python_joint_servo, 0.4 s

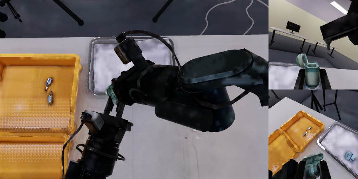R joints -124 -65 108 -126 -29 26 8, 380 22 330, 43 63 -65, 69 -69 -21, 23. L joints -7 17 -38 -107 60 -31 130, 352 38 254, 94 -29 16, -33 -88 34, 22. Camera 131 -6 860, 39 -1 -92, -1 -100 0
right.servo_j([-2.168, -1.130, 1.894, -2.203, -0.502, 0.462, 0.138])
right.gripper.move(0.023)
left.servo_j([-0.115, 0.301, -0.671, -1.871, 1.045, -0.532, 2.261])
left.gripper.move(0.022)

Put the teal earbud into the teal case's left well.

right.servo_j([-2.185, -1.120, 1.902, -2.214, -0.556, 0.500, 0.111])
right.gripper.move(0.016)
left.gripper.move(0.000)
